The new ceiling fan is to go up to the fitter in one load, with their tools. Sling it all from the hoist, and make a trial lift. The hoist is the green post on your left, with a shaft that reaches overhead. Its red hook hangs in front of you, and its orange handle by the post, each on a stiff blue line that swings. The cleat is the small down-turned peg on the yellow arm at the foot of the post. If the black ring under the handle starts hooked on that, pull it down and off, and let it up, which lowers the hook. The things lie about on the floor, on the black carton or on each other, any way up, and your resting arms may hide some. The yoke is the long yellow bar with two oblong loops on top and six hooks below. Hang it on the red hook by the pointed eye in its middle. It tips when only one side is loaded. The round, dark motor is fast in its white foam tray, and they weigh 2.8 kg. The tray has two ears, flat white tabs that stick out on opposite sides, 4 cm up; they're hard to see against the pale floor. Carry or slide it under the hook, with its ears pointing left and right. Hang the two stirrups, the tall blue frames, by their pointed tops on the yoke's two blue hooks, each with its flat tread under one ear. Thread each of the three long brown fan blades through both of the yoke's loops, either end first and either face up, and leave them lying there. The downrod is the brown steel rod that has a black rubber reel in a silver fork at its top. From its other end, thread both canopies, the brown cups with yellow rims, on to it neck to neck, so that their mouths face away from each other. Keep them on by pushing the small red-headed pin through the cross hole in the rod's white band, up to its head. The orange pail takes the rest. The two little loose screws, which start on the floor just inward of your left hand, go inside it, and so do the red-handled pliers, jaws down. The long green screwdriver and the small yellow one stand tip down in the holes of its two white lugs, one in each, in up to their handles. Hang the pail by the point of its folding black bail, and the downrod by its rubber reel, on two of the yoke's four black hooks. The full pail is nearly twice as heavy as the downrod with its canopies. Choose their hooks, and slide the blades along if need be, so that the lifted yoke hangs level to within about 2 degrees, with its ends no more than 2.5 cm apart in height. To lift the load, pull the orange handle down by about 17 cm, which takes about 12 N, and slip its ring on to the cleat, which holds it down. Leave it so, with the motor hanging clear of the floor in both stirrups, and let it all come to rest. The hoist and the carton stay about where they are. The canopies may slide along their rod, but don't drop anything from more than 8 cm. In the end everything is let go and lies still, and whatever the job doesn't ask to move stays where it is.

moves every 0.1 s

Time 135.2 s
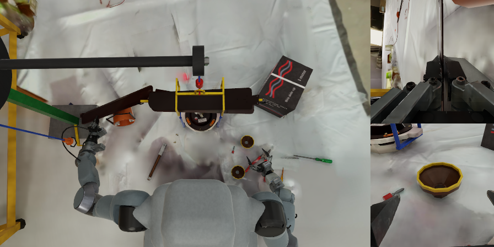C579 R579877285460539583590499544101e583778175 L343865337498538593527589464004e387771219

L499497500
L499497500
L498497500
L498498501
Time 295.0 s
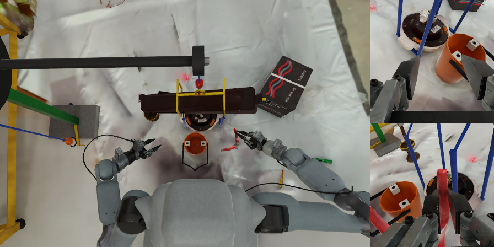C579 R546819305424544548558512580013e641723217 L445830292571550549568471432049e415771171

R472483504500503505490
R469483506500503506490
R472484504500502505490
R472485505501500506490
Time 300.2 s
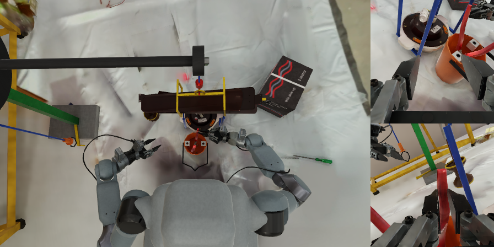C579 R498842309402505521521533592013e600783230 L445830292571550550568471432049e415771171

R501515499
R501510499
R500508500
R499508499
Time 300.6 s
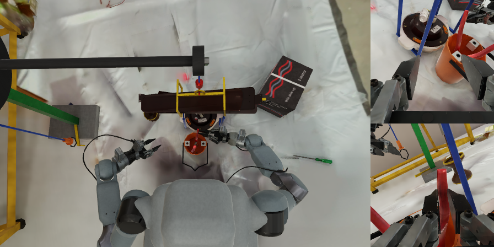C579 R498846309402505521521533592013e598784231 L445830292571550550568471432049e415771171

R500509499
R500510499
R500509499
R500506499500500500524
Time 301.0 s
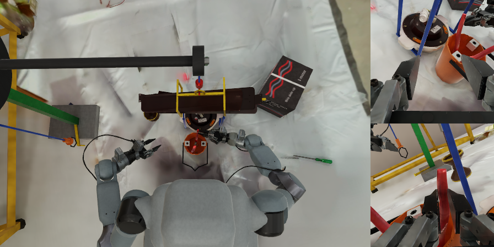C579 R498848309402505521521533592014e596785232 L445830292571550550568471432049e415771171

R500503499500500500524
R500502499500500499519
R501503499499500499505
R501503498
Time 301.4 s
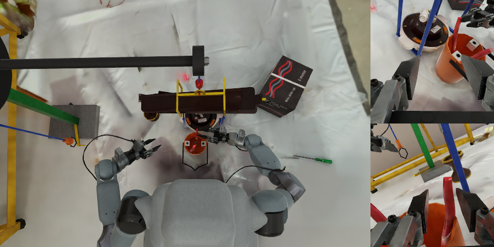C579 R498848309402504521521533592035e596785232 L445830292571550550568471432049e415771171

R501504498
R501504498
R501504498
R501504498
R501504498
R500503498
R500502498
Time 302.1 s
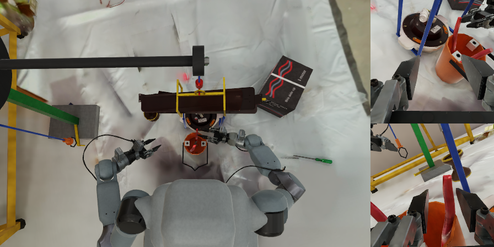C579 R498848309402505521521533592035e596785232 L445830292571550550568471432049e415771171

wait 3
R515500497
R529500495
R528500497
R526501493502499498500
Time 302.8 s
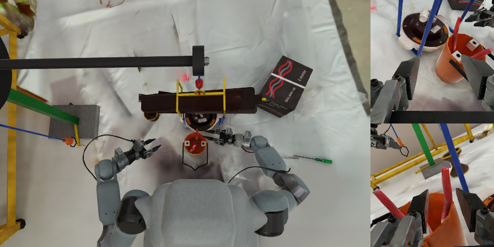C579 R507849306402505520521533592035e600783230 L445830292571550550568471432049e415771171

R529501488503498497500
R524501491503499497500
R518503485505497495500
R518505477508494493500
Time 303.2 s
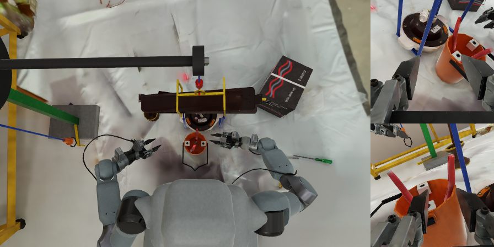C579 R516850300402511517519526595035e606779227 L445830292571550550568471432049e415771171

R518505479507495493500e513492487
R515505478507495493500e512492485
R517504476508494492500
R517504479507495493500
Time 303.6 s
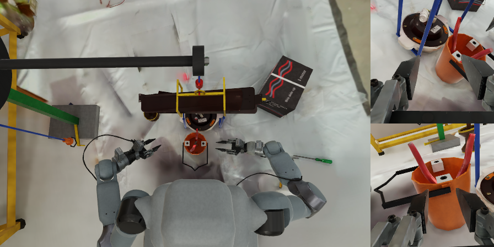C579 R523854290403522510514515598035e613774222 L445830292571550550568471432049e415771171

R516503479508495493500
R518506474509494492500
R516504478507494493500e509490482
R515504478507494493500e507491480
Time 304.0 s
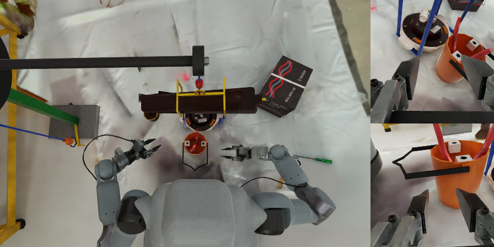C579 R530857279406533505506503600035e618769217 L445830292571550550568471432049e415771171

R517504477509495492500
R517504478507495493500
R515503477507494493500
R518505476509494491500
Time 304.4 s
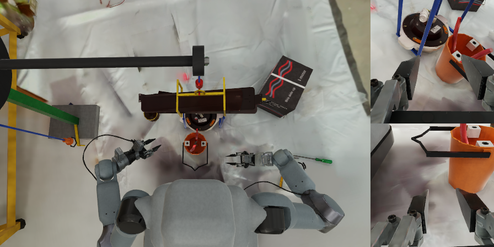C579 R537860269411545501497492600035e622763210 L445830292571550550568471432049e415771171

R516503478507495493500e508486482
R514503477507495494500e506487482
R517505476509494492500
R516504477507494493500
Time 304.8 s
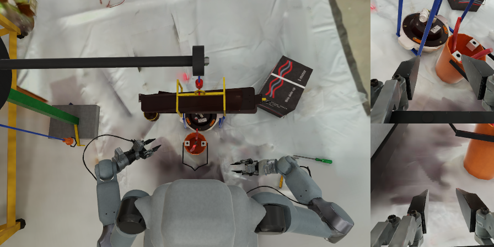C579 R545864259417555499487482598035e626755204 L445830292571550550568471432049e415771171

R515502479507494493500
R518505476509494491500
R515504479507495493500
R515503480507494493500
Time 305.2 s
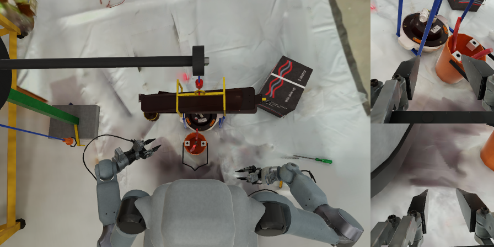C579 R551866249424565499476474594035e630747200 L445830292571550550568471432049e415771171

R521505480509493490500
R514502485506496493500
R513502485506495493500e510478504
R522505484510492490500e512472507
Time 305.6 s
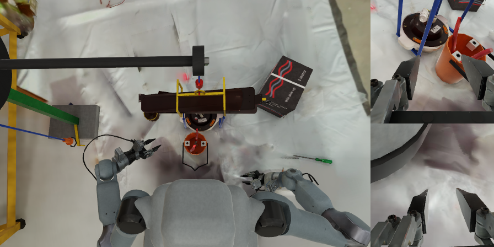C579 R560869243434575501465467588035e633739199 L445830292571550550568471432049e415771171

R526505479510491488500
R523504480510492488500
R523503485510492489500
R523503486510491489500
